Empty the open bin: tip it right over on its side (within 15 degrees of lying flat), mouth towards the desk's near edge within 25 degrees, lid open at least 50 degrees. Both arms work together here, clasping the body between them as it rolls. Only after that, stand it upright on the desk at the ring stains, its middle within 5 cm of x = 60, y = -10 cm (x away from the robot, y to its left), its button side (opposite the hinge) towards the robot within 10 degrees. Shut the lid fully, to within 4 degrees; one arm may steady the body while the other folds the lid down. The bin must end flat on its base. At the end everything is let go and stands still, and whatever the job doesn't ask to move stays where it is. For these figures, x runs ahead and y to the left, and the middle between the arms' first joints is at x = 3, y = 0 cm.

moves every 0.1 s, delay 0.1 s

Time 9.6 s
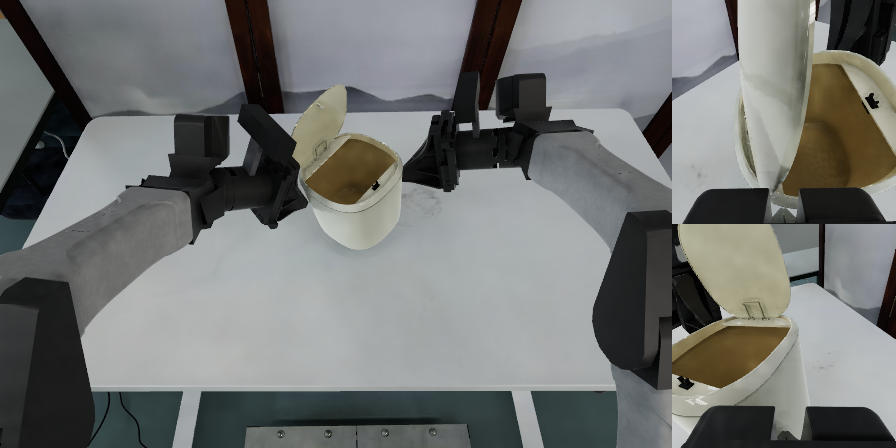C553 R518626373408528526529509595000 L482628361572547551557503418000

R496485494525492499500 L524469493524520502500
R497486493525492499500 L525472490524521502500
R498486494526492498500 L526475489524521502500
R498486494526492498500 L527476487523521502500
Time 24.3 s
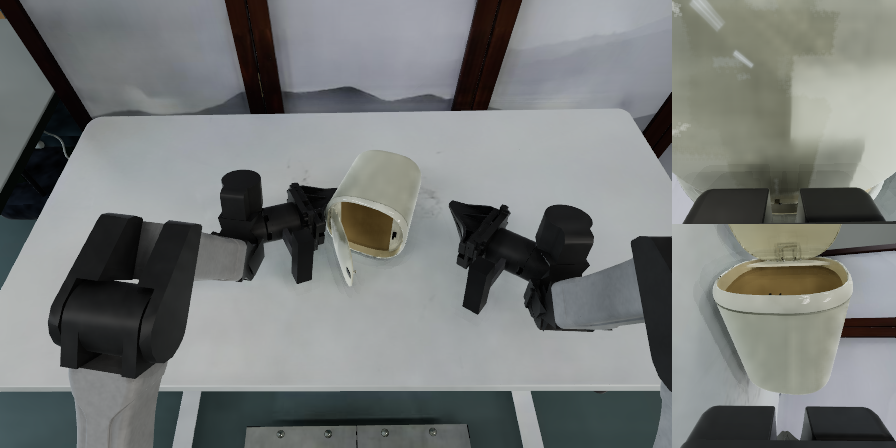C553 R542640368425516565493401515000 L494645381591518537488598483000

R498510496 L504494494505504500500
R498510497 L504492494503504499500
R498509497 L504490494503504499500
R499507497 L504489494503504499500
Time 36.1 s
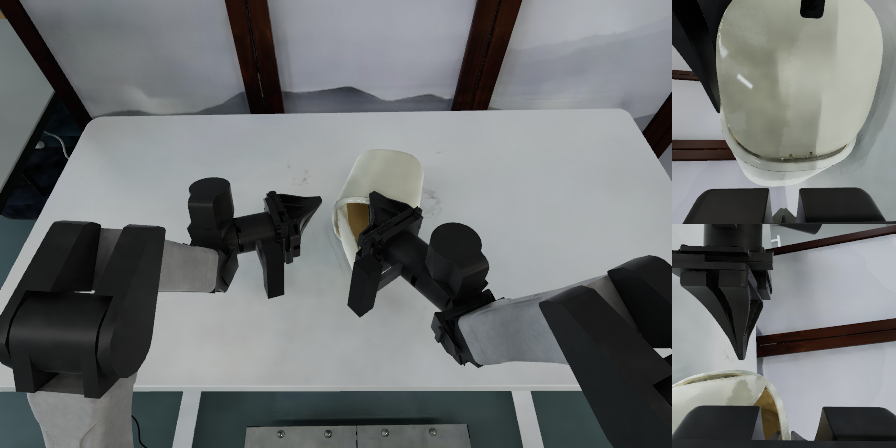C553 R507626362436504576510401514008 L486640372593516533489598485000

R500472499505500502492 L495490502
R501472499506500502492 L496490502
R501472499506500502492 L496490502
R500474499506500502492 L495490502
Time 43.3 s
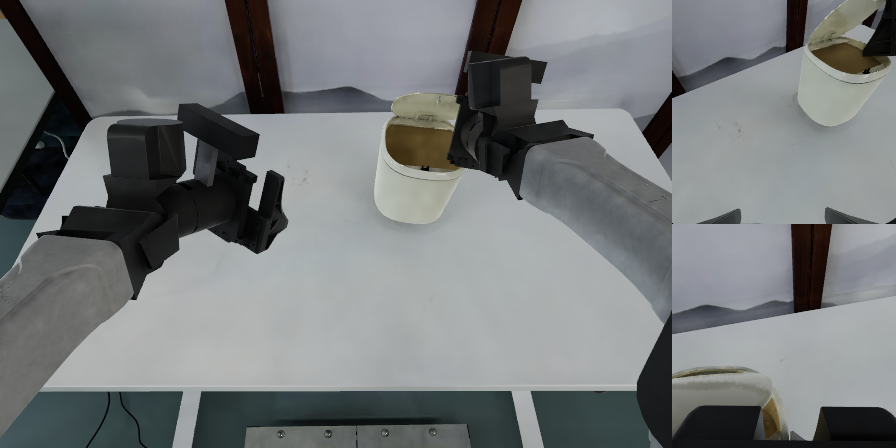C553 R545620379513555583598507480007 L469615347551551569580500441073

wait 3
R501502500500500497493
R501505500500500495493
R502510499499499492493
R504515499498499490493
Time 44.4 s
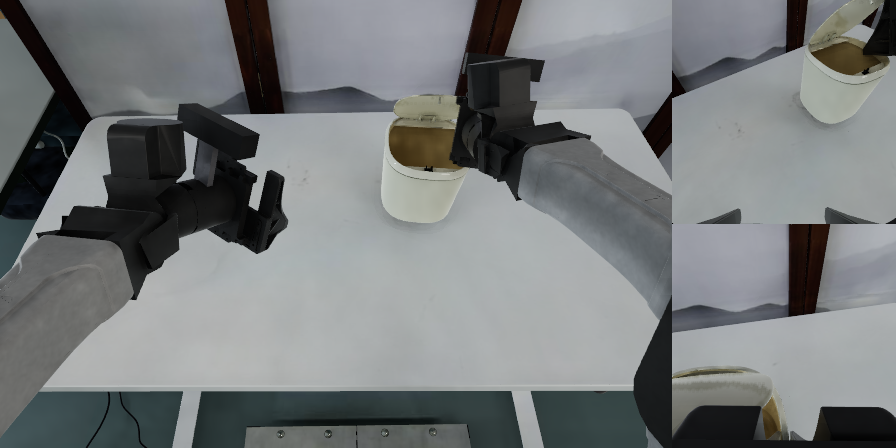C553 R547620380516553583598501480007 L469615347551551569580500441073

R500525494496500494493
R499527493495499495493
R499527493495499495493
R499527493496499495493
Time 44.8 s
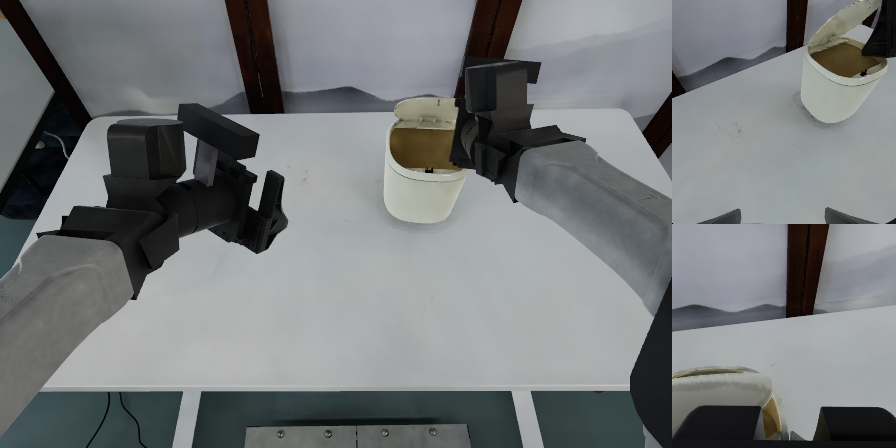C553 R548621381518552583598499480007 L469615347551551569580500441073

R498525493496500496493
R498523492495500496493
R498521492495500496493
R498519492496500496493
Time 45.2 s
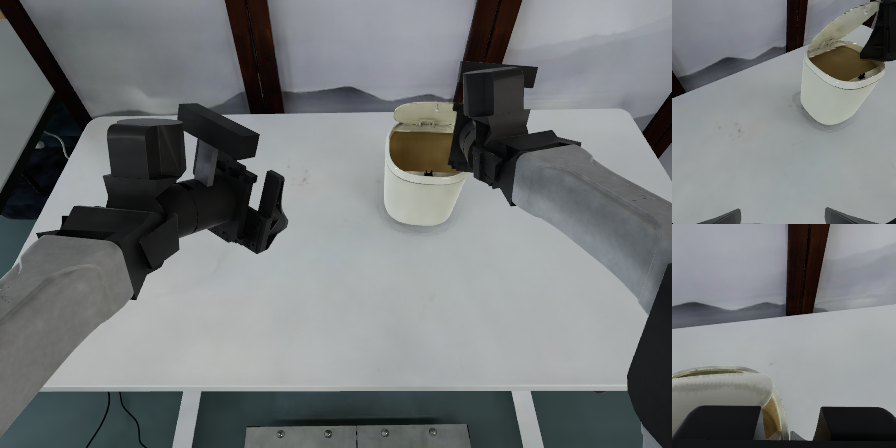C553 R548623381518552583598498480007 L469615347551551569580500441073

R499519492496500496493
R499519492496500497493
R499516493496499497493
R500509496
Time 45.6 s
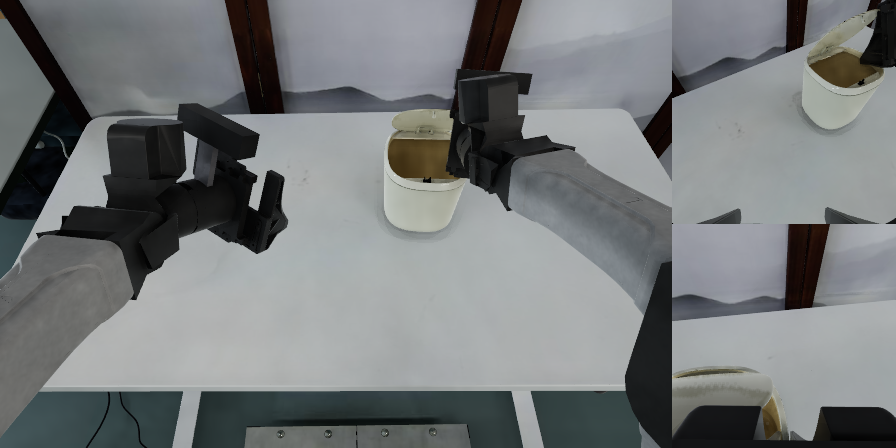C553 R547626379519554582598496480007 L469615347551551569580500441073

R500504499
hold
hold
R501502499
R501502499
R501502499
R500502499
R501502499
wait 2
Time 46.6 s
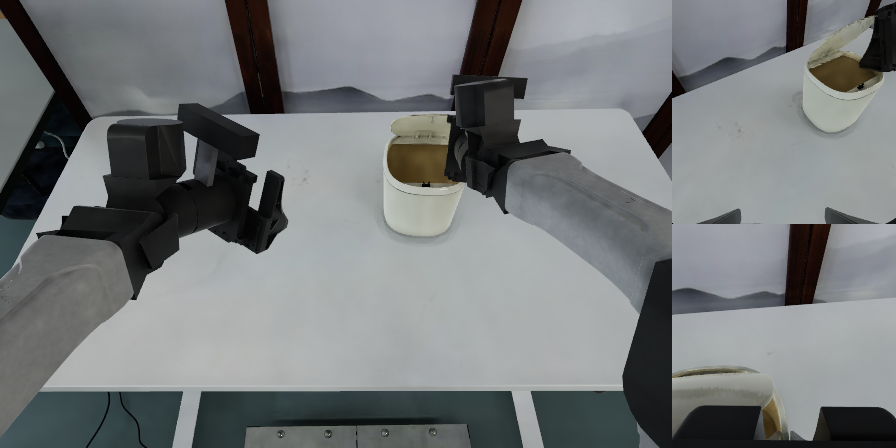C553 R547627379519555582598495480007 L469615347551551569580500441073

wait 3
R500501500500500500519
R499501500500500500519
R499500500500500501517
R499498501
R499498501
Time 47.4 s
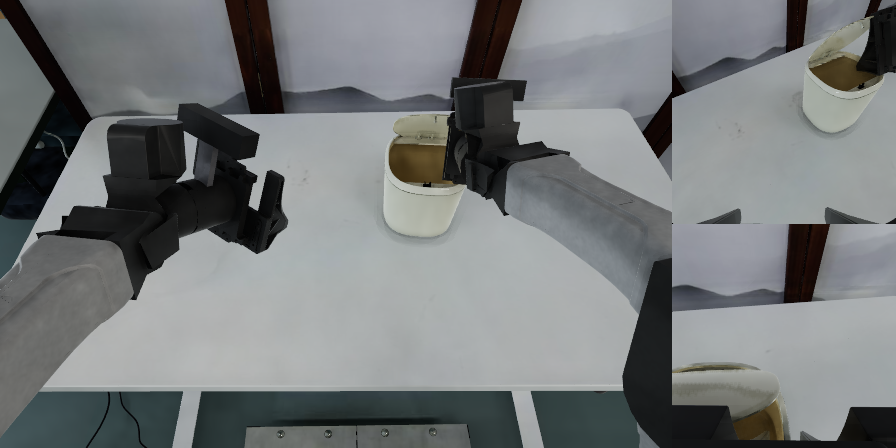C553 R548628378520555581598494480026 L469615347551551569580500441073

R499498501
R499498501
R499490494
R499482486
R499472480
R498459476
R497439479506496502500
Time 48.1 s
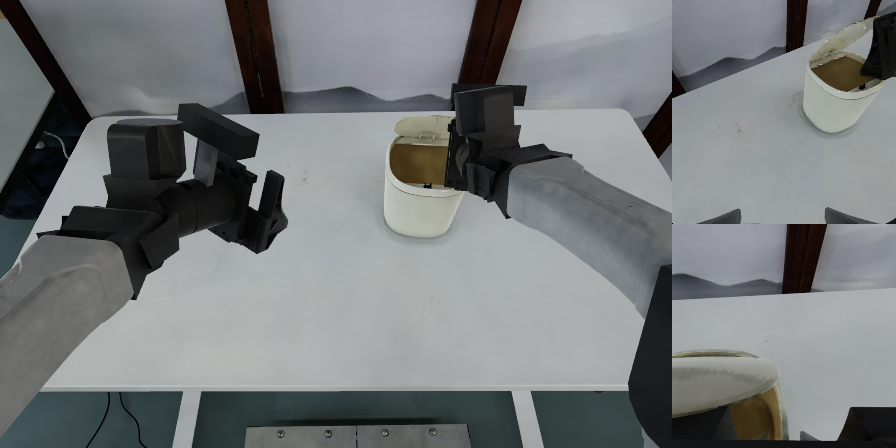C553 R548629375520558579598492481026 L469615347551551569580500441073

R497430481507492502500
R496428490508485503488
R494427500509479503488
R489430514510475503490
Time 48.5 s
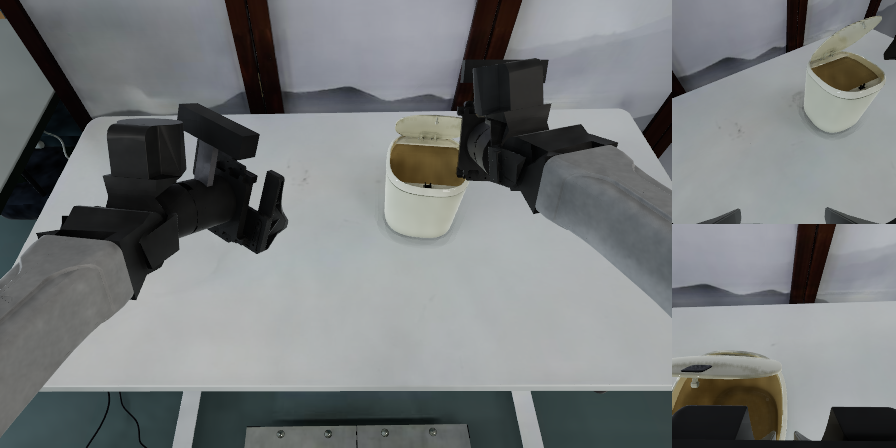C553 R546615369512557581599495489014 L469615347551551569580500441073

R489432521511474503493
R483442529511474503494
R477460534508474502500
R480485526503479501500
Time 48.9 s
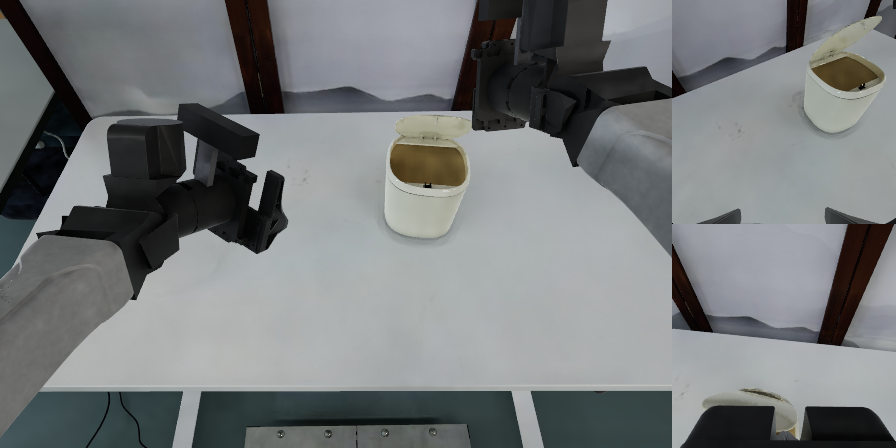C553 R543595377490548587599499512000 L469615347551551569580500441073

R478499525501484500500
R476500527502488500500
R483493521504492501500
R484495515503495500500
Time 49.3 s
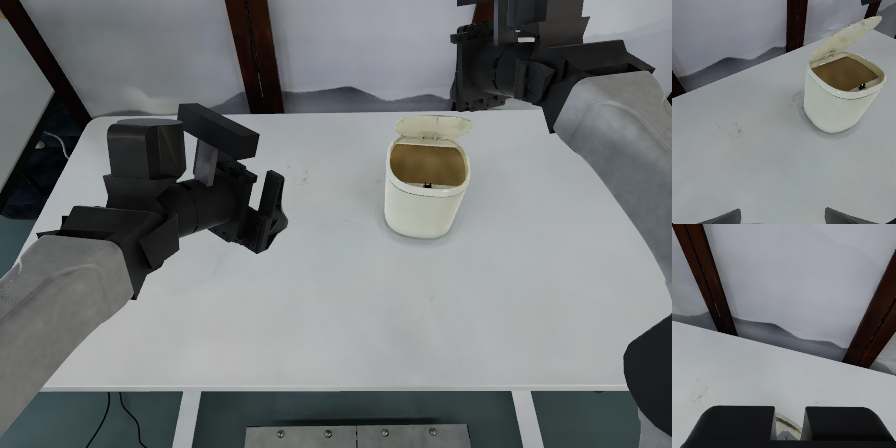C553 R537597386476548584596500527000 L469615347551551569580500441073

R480497512503497500500
R480499504503498500500
R484503495
R493507486
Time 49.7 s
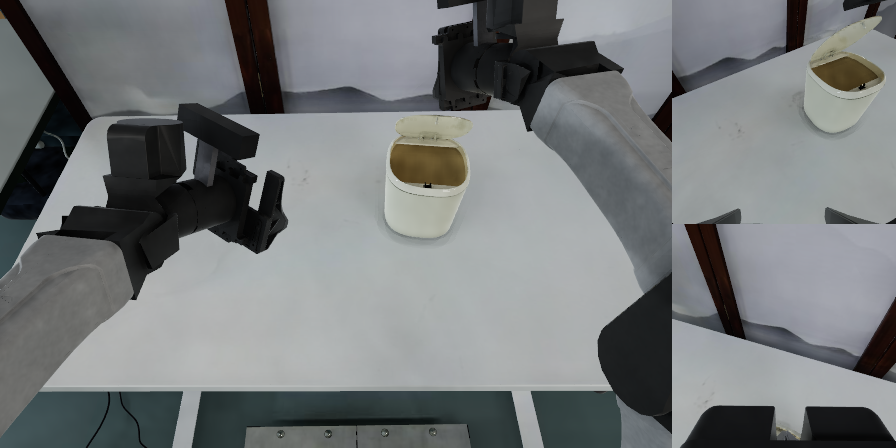C553 R531599389472547584595500531000 L469615347551551569580500441073

R499508477
R502498475499502499500
R501490477499502498500
R500492479498502498500
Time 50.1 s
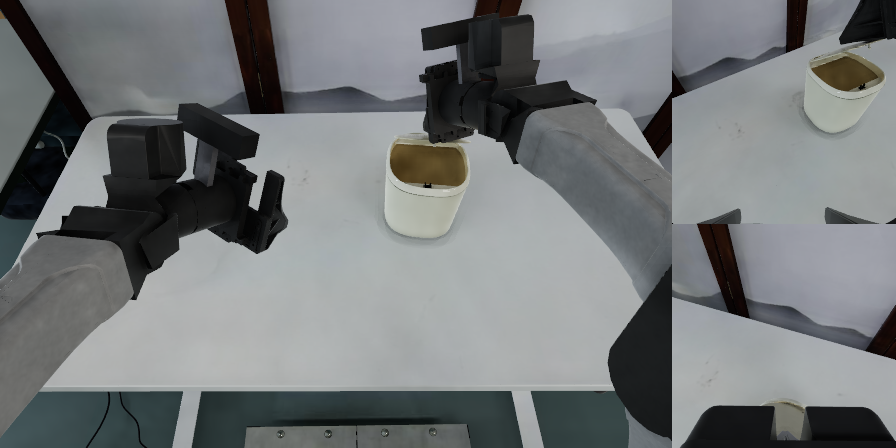C553 R529611384472552581595500532000 L469615347551551569580500441073

R500502478494502497500
R501508480492502496500
R501508484491502496500
R501507489493502496500
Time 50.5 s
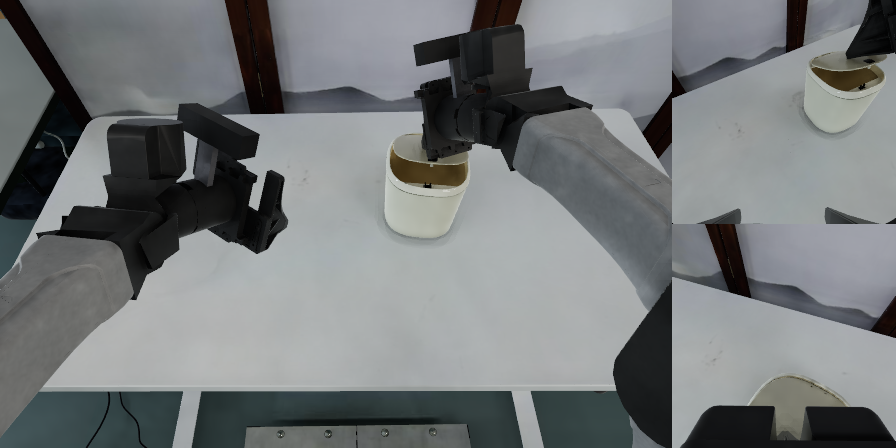C553 R529616378474561575595500532000 L469615347551551569580500441073

R500505496495502497500
R499503502497502498500
R499503503498502498500
R500501504499501498500
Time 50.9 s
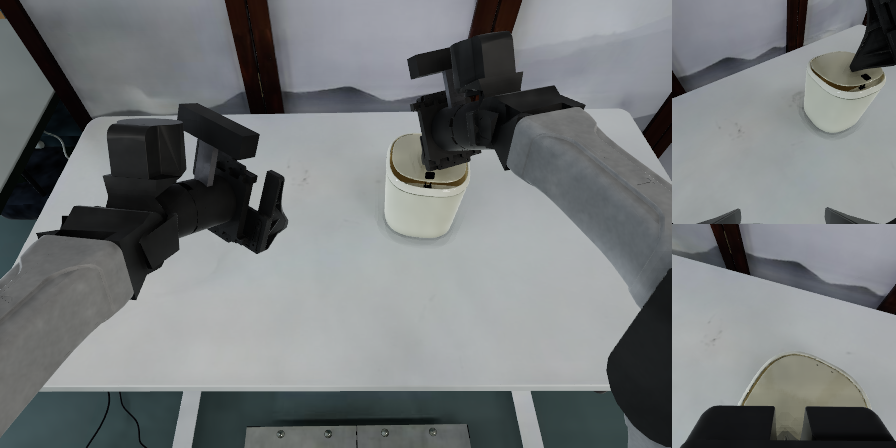C553 R529620375476568570595500532000 L469615347551551569580500441073

R500500505
R500499506500501499500
R499500506
R499503506499501498500
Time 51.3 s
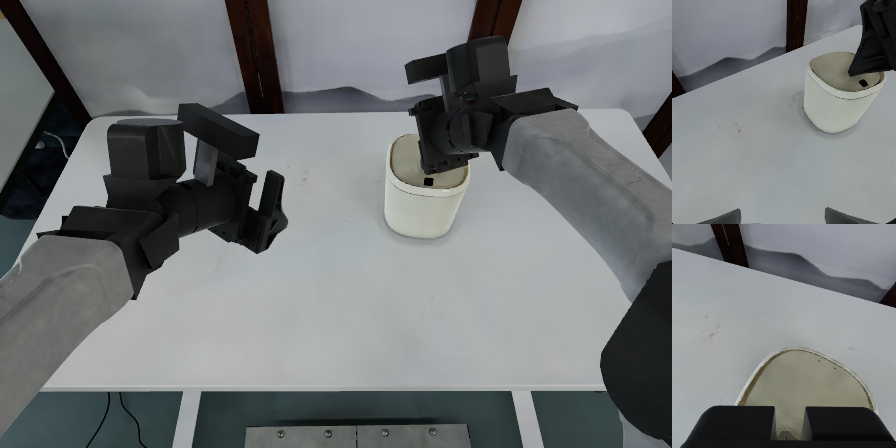C553 R529622375477569568595500532000 L469615347551551569580500441073

R500504504
R500504504
R500504503
R500504503
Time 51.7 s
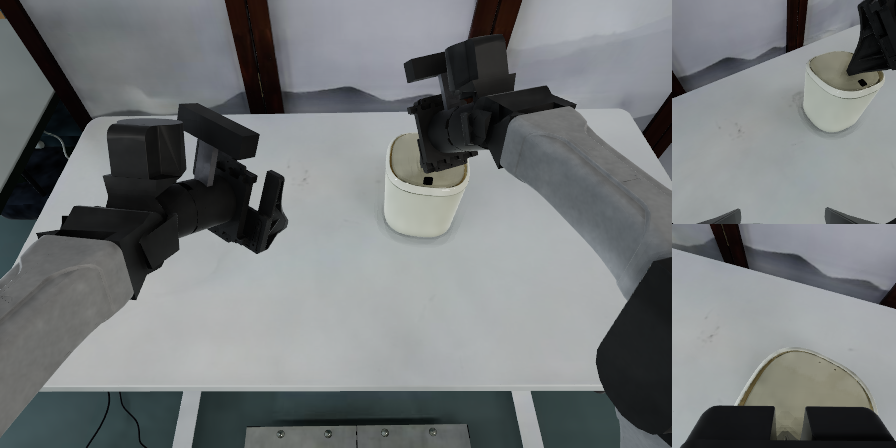C553 R528622375477569568595500532000 L469615347551551569580500441073

R500504503
R500504502
R501503501
R501503501
R501503501
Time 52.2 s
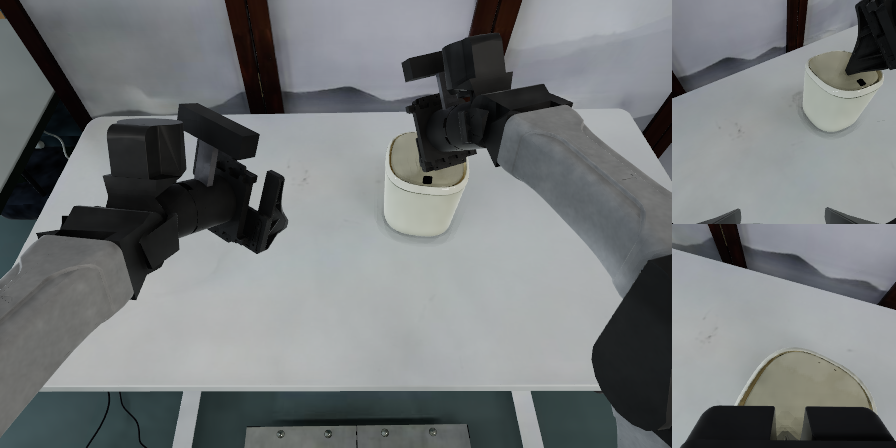C553 R528622376478570568595499531000 L469615347551551569580500441073

R501503500
R501503499
R501503499
R501494499
R501485499
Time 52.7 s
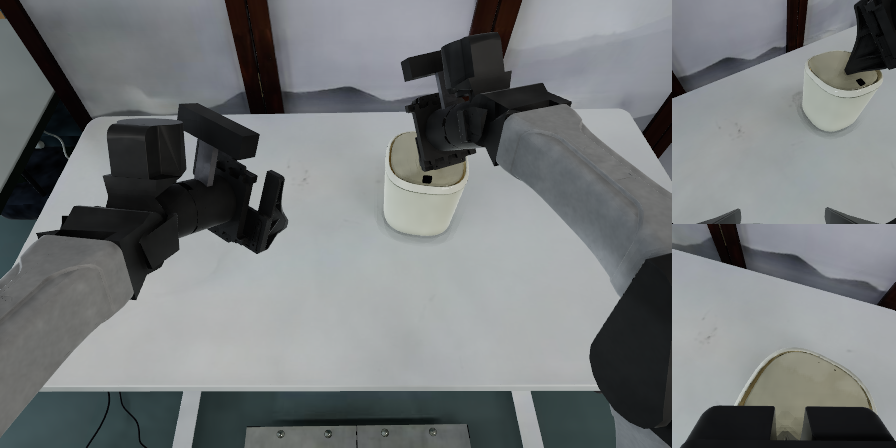C553 R528622376478570568595499531000 L469615347551551569580500441073

R501475500
R500465502
R499454505505500502500
R498447506507500503500
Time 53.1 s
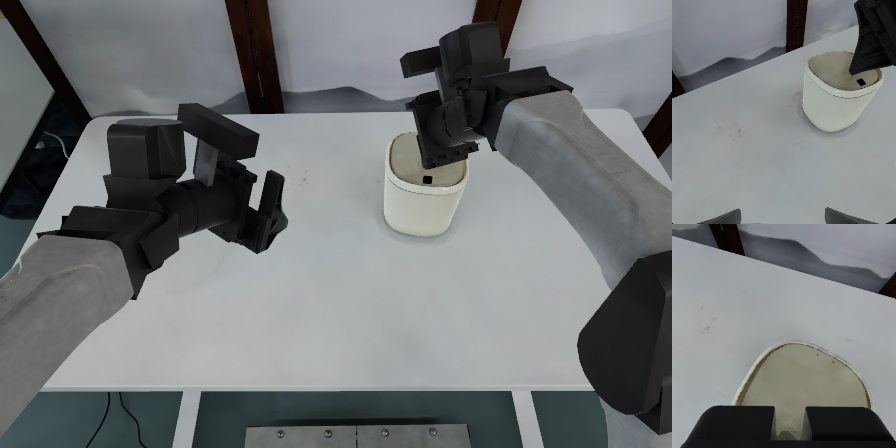C553 R529620375480575563595499531000 L469615347551551569580500441073

R507442500508497503538
R516442491508494503538
R525453483507492503540
R533455477508491504538
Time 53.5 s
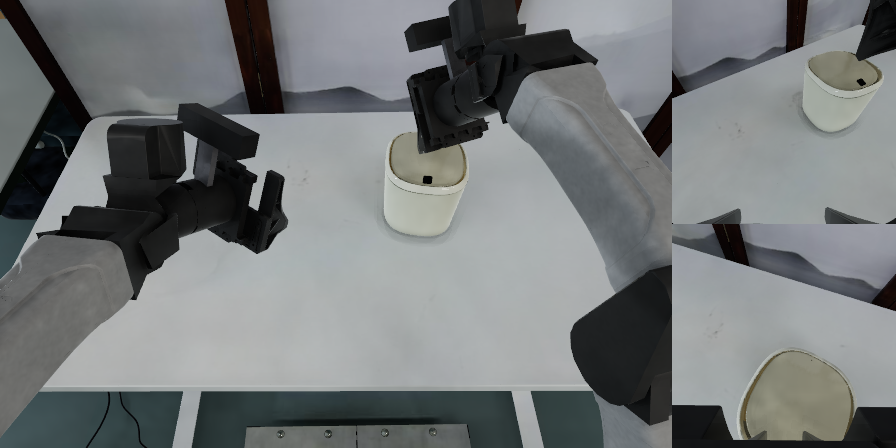C553 R530612373479575563594499533039 L469615347551551569580500441073

R531452475510491504521
R529454474511491504513
R526461474511491504500
R523469473509492503500
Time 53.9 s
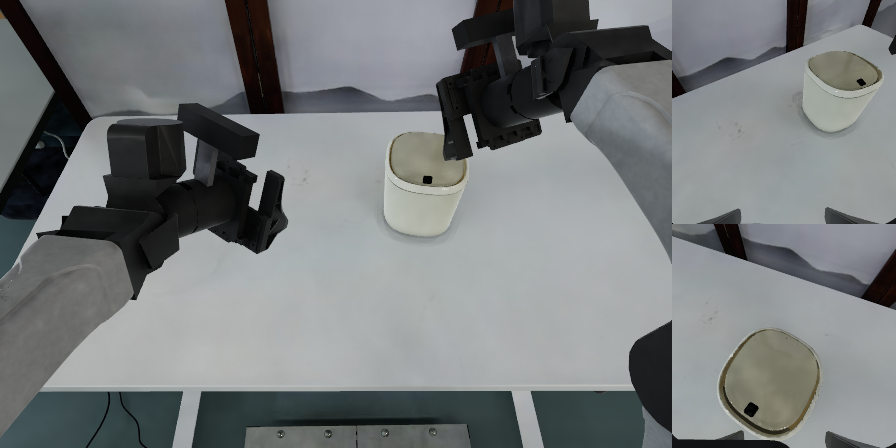C553 R543607367475574562593500537072 L469615347551551569580500441073

R513471481508493503500
R512472484508495503500
R511472484508495503500
R511473483508496502500
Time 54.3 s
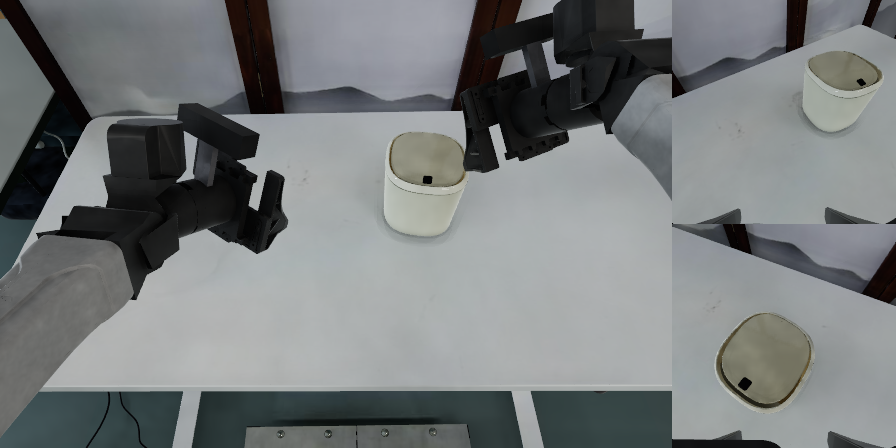C553 R548607362472574561591501541074 L469615347551551569580500441073

R511471486509497502500
R509470488509497502500
R507471488509497502500
R507472488509497502500
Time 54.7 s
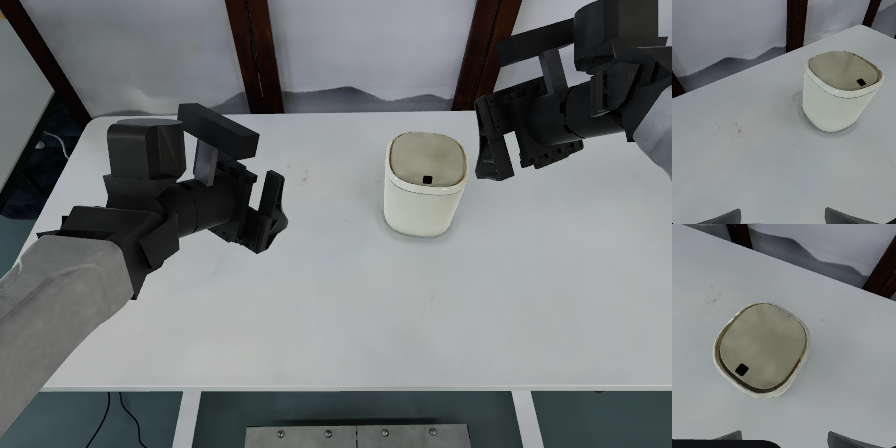C553 R551607359471574561591501542074 L469615347551551569580500441073

R507473488509498502500
R507472489509498502500
R506472491508498502500
R503472493508498502500
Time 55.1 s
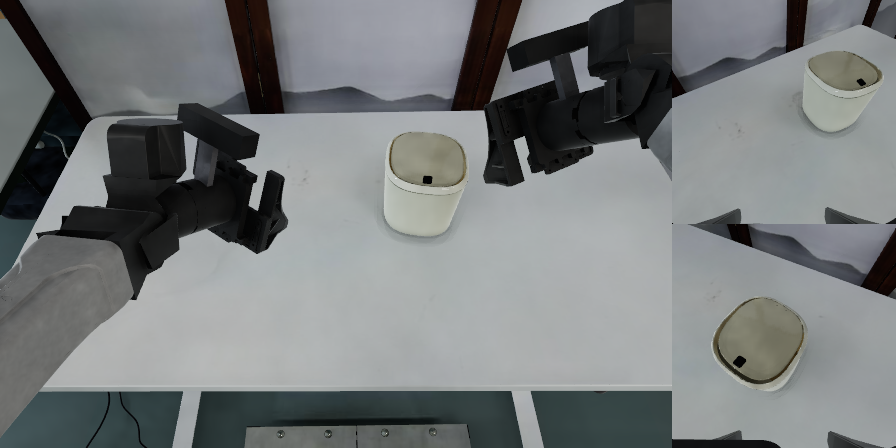C553 R554607357470574561591501542074 L469615347551551569580500441073

R501473493508498502500
R500473493508498502500
R500473493508498502500
R500473493508498502500
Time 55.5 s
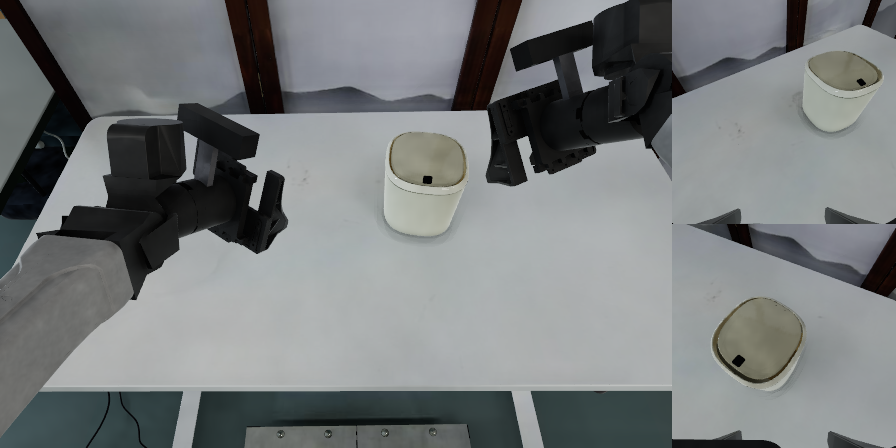C553 R554607357470573561590501543074 L469615347551551569580500441073

R500475495508499502500
R500482497506499501500
R500492498
hold
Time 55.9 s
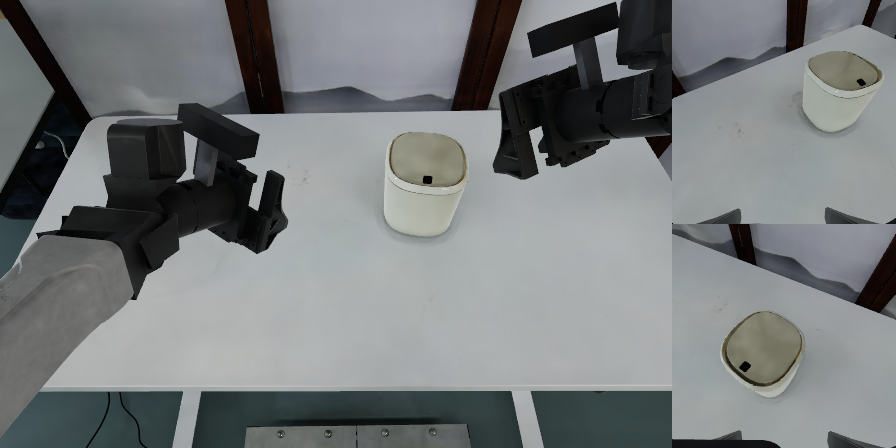C553 R554600356468568566590500544074 L469615347551551569580500441073

R501504500
R501503501
R501502501
hold
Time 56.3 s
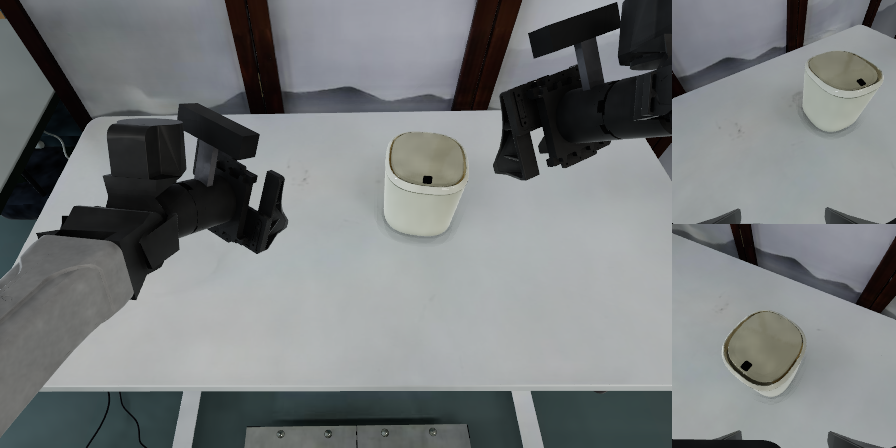C553 R554600355468568566590500544074 L469615347551551569580500441073

hold
hold
hold
hold
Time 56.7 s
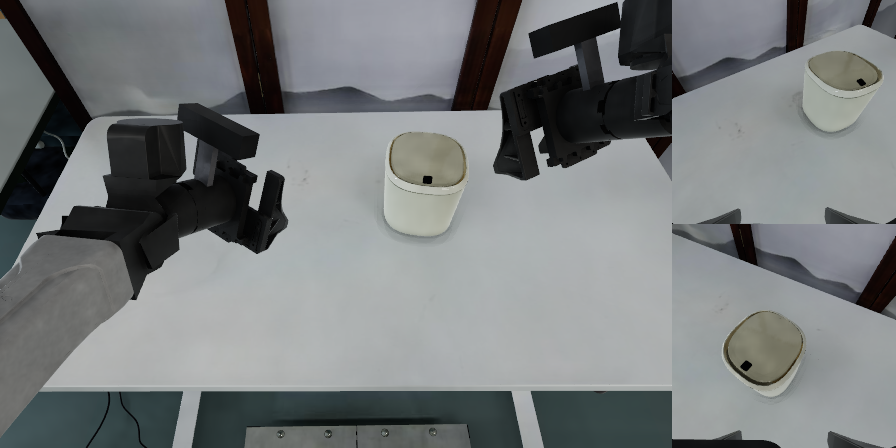C553 R554600355468568566590500544074 L469615347551551569580500441073

hold
hold
hold
hold
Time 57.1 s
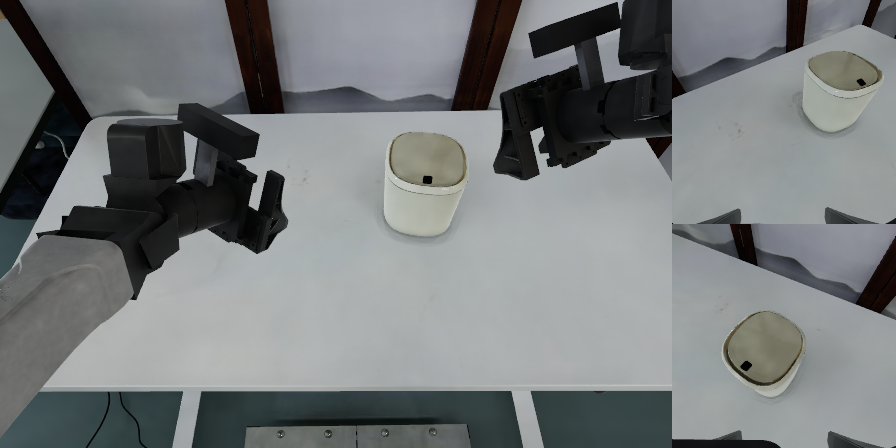C553 R554600355468568566590500544074 L469615347551551569580500441073

hold
hold
hold
hold
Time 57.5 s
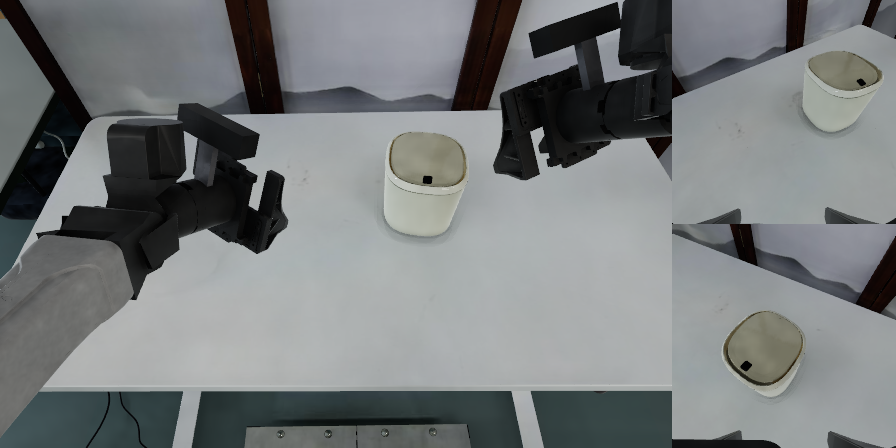C553 R554600355468568566590500544074 L469615347551551569580500441073

done
